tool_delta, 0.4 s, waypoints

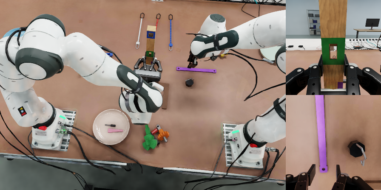R 287 1064 654, -14 99 -7, -12 -8 -99, 45. L 47 883 591, 13 -4 99, 99 -1 -13, 37. Camera 1153, 1 92 39, 100 -1 0

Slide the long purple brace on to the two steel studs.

R544499495507511496499 L500500501500500500463
